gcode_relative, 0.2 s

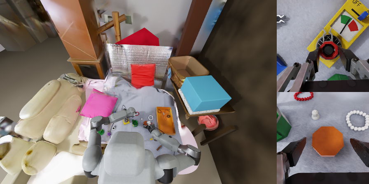R 506 -151 45, 67 23 -71, 33 -94 0, 87. L 534 118 63, 12 24 -96, 90 -44 0, 36. Camera -60 -49 1330, 65 2 -76, 5 -100 2

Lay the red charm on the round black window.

T1 G91 G1 X0.0 Y0.0 Z0.0 A0.0 B0.0 C0.0 S87.5
T2 G91 G1 X0.1 Y-0.9 Z0.3 A-0.2 B0.1 C0.0 S58.3
